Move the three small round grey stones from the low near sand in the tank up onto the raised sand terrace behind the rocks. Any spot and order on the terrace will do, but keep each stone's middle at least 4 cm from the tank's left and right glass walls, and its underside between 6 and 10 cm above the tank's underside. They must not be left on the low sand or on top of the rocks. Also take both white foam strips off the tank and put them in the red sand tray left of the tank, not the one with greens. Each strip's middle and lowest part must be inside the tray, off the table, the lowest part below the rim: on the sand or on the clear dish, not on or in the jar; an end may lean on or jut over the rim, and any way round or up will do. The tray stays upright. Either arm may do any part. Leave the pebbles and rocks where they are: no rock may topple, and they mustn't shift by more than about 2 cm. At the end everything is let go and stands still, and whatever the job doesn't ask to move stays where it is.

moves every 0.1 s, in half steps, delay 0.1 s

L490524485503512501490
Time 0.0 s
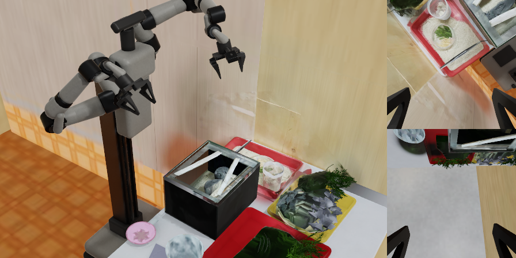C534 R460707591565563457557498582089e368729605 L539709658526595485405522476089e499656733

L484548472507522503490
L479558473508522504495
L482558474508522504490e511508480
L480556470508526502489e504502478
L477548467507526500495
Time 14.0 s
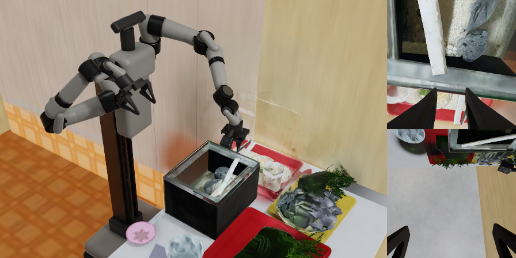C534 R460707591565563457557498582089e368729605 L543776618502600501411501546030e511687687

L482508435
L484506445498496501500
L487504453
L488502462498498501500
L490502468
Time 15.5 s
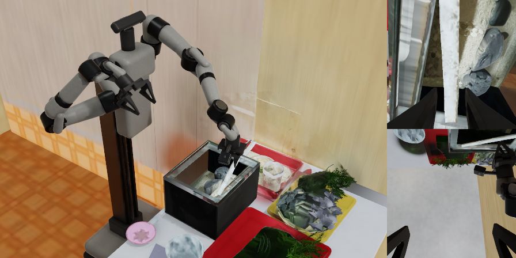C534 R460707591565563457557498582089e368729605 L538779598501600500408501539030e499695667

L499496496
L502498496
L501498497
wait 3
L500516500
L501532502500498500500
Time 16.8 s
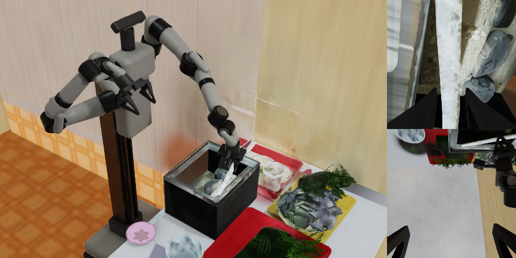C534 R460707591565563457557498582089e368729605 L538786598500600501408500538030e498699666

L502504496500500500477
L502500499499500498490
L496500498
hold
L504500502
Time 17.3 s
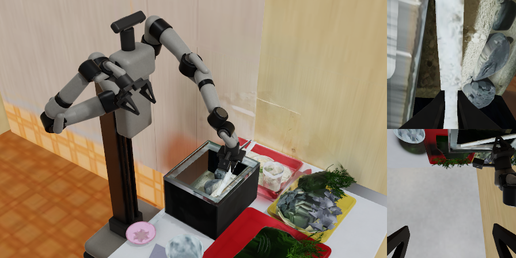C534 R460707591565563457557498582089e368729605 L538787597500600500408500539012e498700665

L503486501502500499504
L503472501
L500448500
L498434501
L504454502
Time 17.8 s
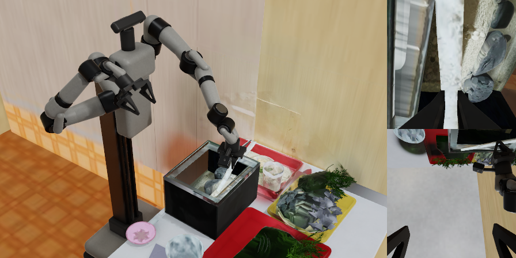C534 R460707591565563457557498582089e368729605 L538781597501600500408501539012e498697666

L505484504
L497504507
L496504505
L495502503
L497502502
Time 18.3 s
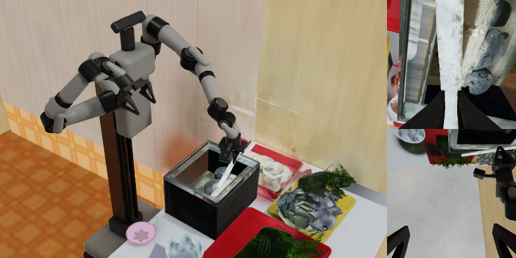C534 R460707591565563457557498582089e368729605 L539776597502600500408502539012e499694667

L497502502
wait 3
L515500526499502498500
L532500551498504497500
L547496550498502494500
L558490552497502492500
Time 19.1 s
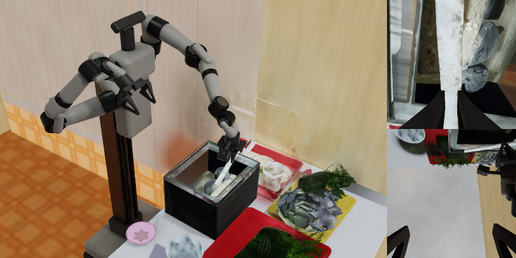C534 R460707591565563457557498582089e368729605 L540778603500600500409500541012e504693673

L548492552497506492500
L543496555497508492500
L537494536498504494500
L537494536497504495500
L535492541497508495500
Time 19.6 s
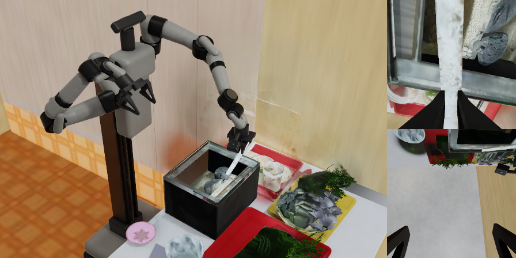C534 R460707591565563457557498582089e368729605 L550778616504600500410504544012e511689685

L548494559497506492500
L540492541497502492500
L534492535497504495500
L530494537495510496500
L546496556495508493500
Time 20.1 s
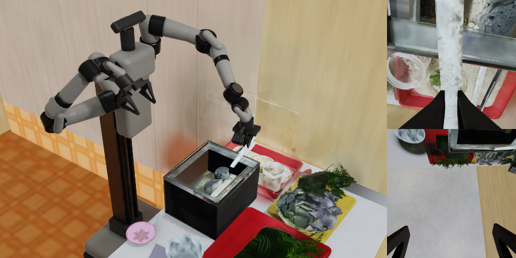C534 R460707591565563457557498582089e368729605 L557777627507600498413507549012e514686694

L539494543498502494500
L536492538498504494500
L533492538495510493500
L548492556496508491500
L539494543500502493500
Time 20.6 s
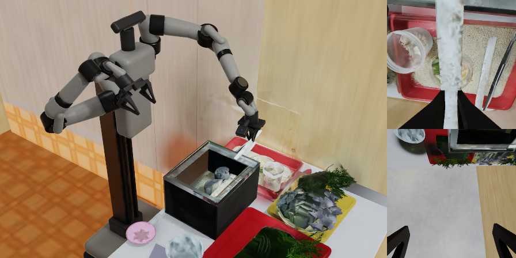C534 R460707591565563457557498582089e368729605 L565778639509600496416510553012e516684704

L535496537498504494500
L535498537495510493500
L548500559497508492500
L538498544498502494500
L528518527498502494500
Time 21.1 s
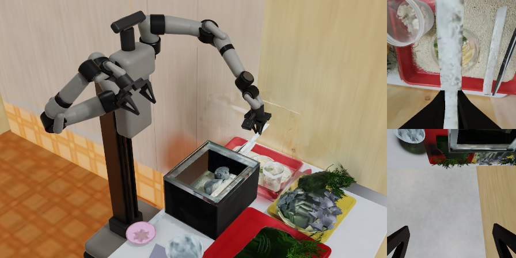C534 R460707591565563457557498582089e368729605 L574778652513599495418513556012e517684712

L525544522498506494500
L524560532499506496500
L519566524
L510568508
L502574496
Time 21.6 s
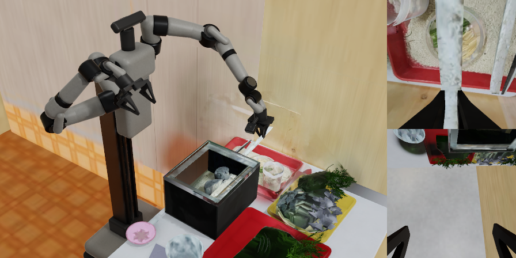C534 R460707591565563457557498582089e368729605 L579790660516599495420515557012e518690713

L498546487
L501544487
L509552489499502496500
L504558492
L492570491
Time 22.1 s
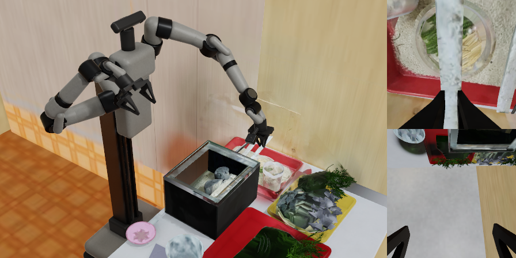C534 R460707591565563457557498582089e368729605 L580804660516599496420516557012e520700709

L499568488
L503560491
L498554489
L498538487
L499528488
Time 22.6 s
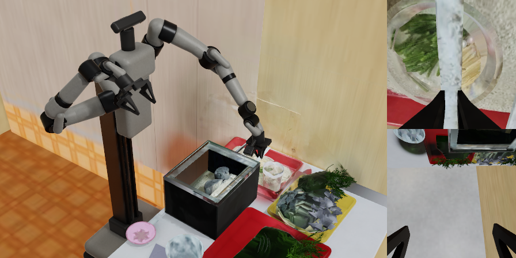C534 R460707591565563457557498582089e368729605 L579820660516599497420515558012e519711704

L502512489499504498514
L503502491499502498514
L500498493497502499510
L502492492
L503478493
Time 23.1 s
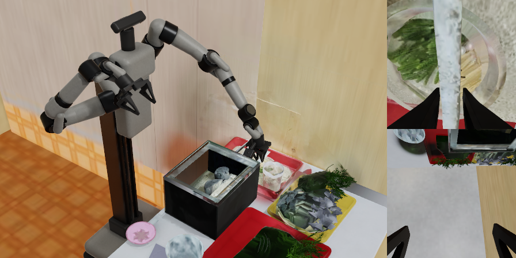C534 R460707591565563457557498582089e368729605 L579822660516599496420515558025e519713703

L504464495
L508440494
L512426499
L512450499
L512478499
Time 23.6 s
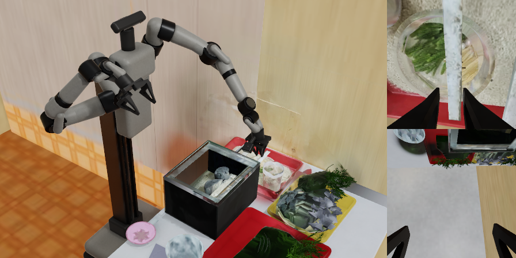C534 R460707591565563457557498582089e368729605 L579812658516599494421516560025e520706707

hold
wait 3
L491466484
L480434468
L473402446
L475392442498500497500
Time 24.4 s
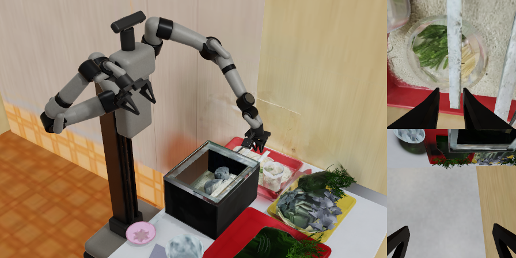C534 R460707591565563457557498582089e368729605 L576804655515599495421515559025e519700708

L472396449499498498506
L470402453499498498506
L459410448497500502505
L449416443495500506500
L444442446494498509500
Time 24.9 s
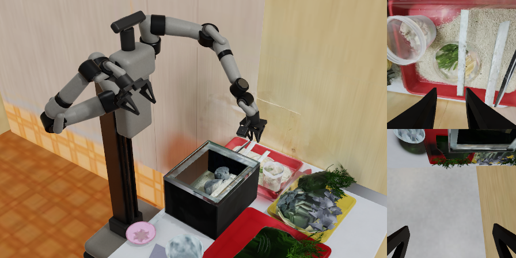C534 R460707591565563457557498582089e368729605 L567780642515599494419515557031e517685707

L442462450494500509500
L438474453492500510500
L460484469495500506500
L461490468495500506500
L450492462492500510500
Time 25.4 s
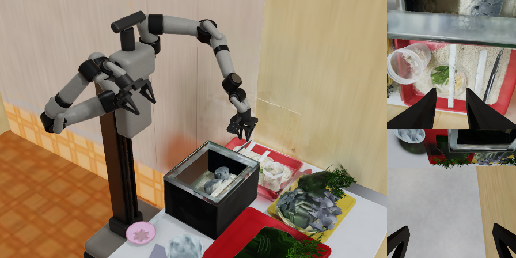C534 R460707591565563457557498582089e368729605 L554773633507599490417511555032e515680706

L431494453489500512500
L455496466493502507500
L458498471493500507500
L449498465491498511500
L433496456489500512500
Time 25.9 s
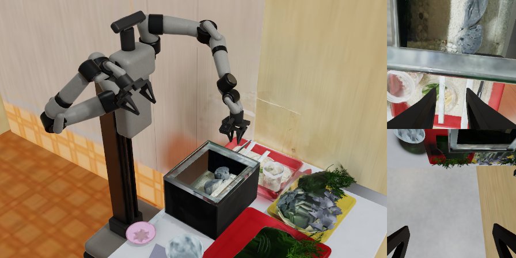C534 R460707591565563457557498582089e368729605 L542771625498599484415506553032e515681704

L455500470495502506500
L455500470493500507500
L448496463491498511500
L437496458492500513500
L440498461492500510500
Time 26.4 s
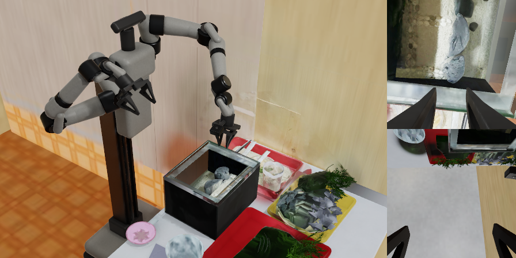C534 R460707591565563457557498582089e368729605 L530771617488597478414501551032e516683703

L447498466491500508500
L456500472493500507500
L470498477495500506500
L472498480496500505500
L476498483495500503500
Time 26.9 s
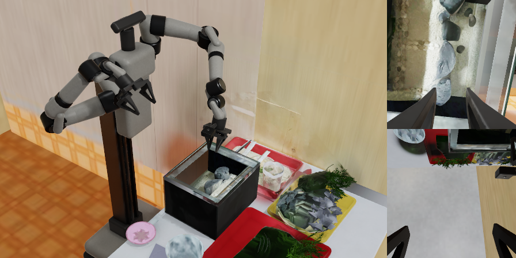C534 R460707591565563457557498582089e368729605 L519771611481595474414497550032e516686700

L477498484
L480498485497500502500
L483496485
L483496485497500502500
L484496487
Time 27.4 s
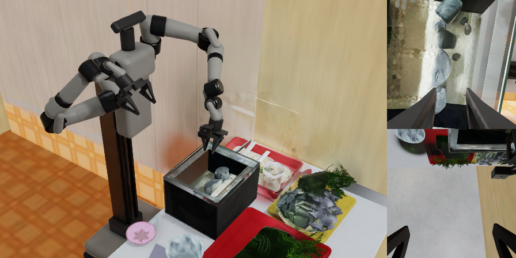C534 R460707591565563457557498582089e368729605 L515771609479594472413495550032e516687699

L488498489
L490498492
L495496493
L497496495
L497496495
L495496493
L497498495
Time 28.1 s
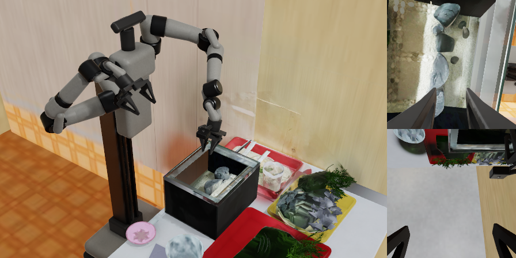C534 R460707591565563457557498582089e368729605 L514770608478593471413495550032e516687699

hold
hold
hold
Le512528511
Le521554520
L502508506e523568523
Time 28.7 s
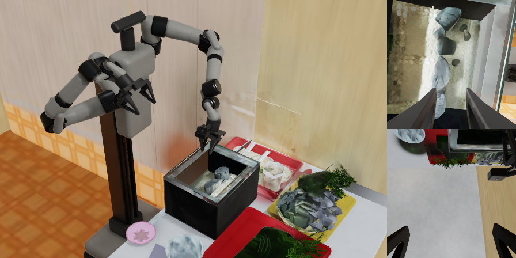C534 R460707591565563457557498582089e368729605 L513769606479593470414497550032e517690699

L506512513e519574524
L507502503e517582522
L505492497e512588518
L507496500e507596517
L508502504e501602516
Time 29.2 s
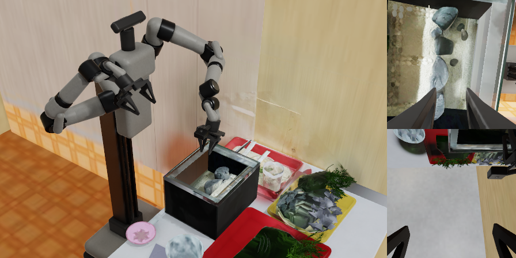C534 R460707591565563457557498582089e368729605 L512770607478593472415495552032e521704702

L513496501497494499500e499582513
L512490497496494501500
L508492497
L508496502e498534504
L507496500e498528504
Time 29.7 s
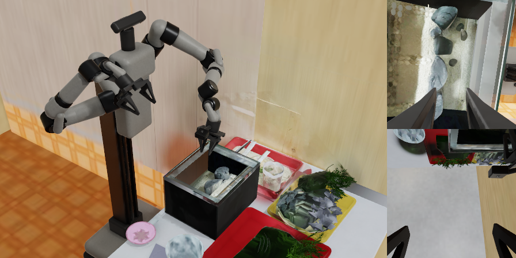C534 R460707591565563457557498582089e368729605 L513771607477593471414495551032e521713704

hold
hold
L502496499
hold
hold
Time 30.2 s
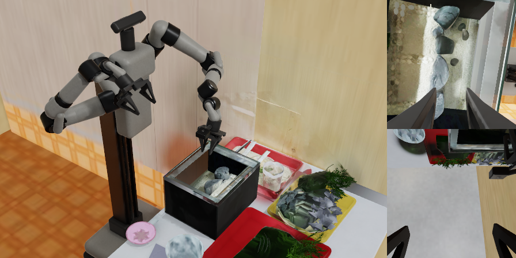C534 R460707591565563457557498582089e368729605 L513770607478593470414495550032e521716704

hold
hold
hold
L493526486505494511500
L484550472507488522500
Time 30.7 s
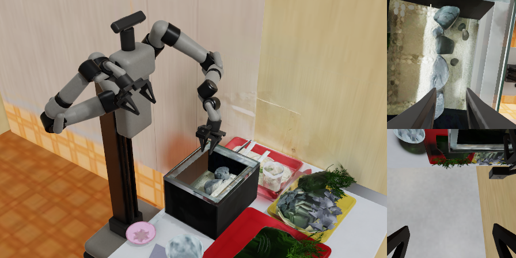C534 R460707591565563457557498582089e368729605 L513771606477593470413494549032e520718703

L477568470510484529500
L472566470509484530500
L474562469509482530500
L471562469509480530500
L470560470510480529505
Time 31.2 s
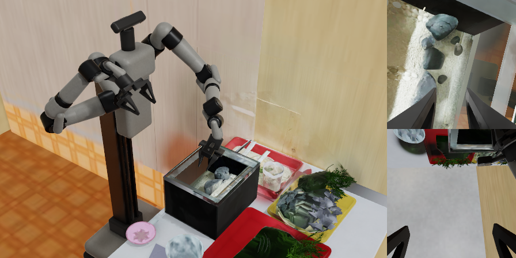C534 R460707591565563457557498582089e368729605 L509786599460587472411471535032e515727692

L471558472509480528505
L471556472510478525500
L473554478510478522500
L481536486508486512500
L486530490508486509500
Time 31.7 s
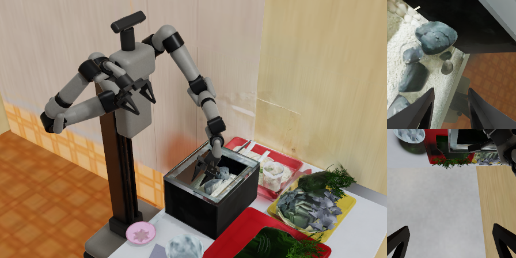C534 R460707591565563457557498582089e368729605 L502799593446579471416448515036e507735682

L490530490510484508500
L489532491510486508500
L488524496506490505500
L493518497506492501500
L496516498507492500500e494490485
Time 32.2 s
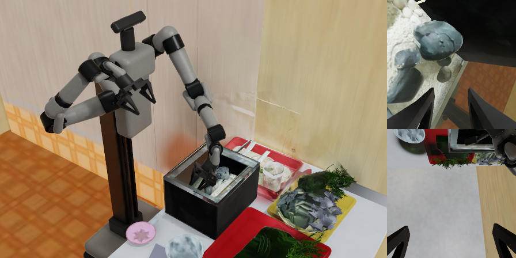C534 R460707591565563457557498582089e368729605 L499805590444577470419442503036e502736677

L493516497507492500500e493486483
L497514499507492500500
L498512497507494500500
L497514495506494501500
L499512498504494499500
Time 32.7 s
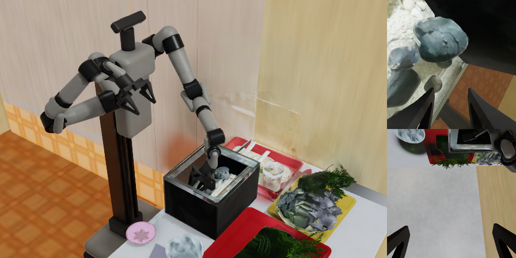C534 R460707591565563457557498582089e368729605 L497808590444577471421440494036e501735673

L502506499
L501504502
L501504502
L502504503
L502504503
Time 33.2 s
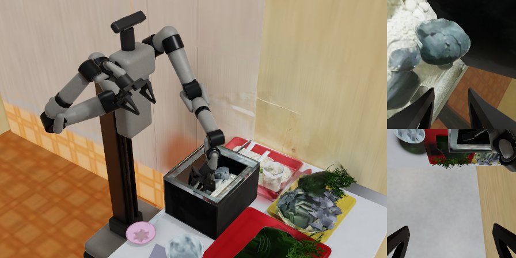C534 R460707591565563457557498582089e368729605 L497809589444578471420440492036e500735672

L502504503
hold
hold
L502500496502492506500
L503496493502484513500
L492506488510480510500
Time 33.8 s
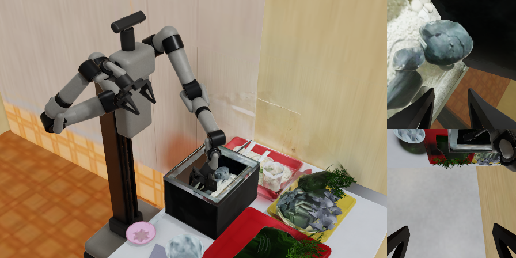C534 R460707591565563457557498582089e368729605 L498809589444577469422438488036e499735671

L481518484515478504500
L463532484515488490500
L458536488512498482500
L462530494508500487500e478498481
L472526495507498488500e487498487
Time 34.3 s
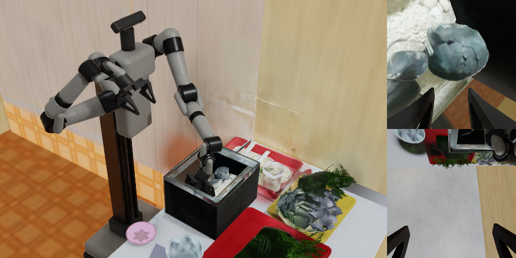C534 R460707591565563457557498582089e368729605 L493816587452583472422445471036e494736666

L489524495504496485500
L488520489501498487500
L484514491
L489510491499498498494
L493512493498494497494
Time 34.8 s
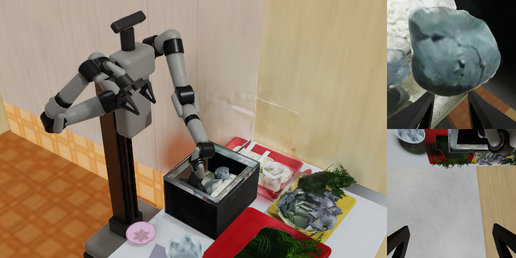C534 R460707591565563457557498582089e368729605 L490821587460588475418453467035e491737665

L491514494499494498500
L489514495498494501500e496508501
L495510496
L496504491
L495504493
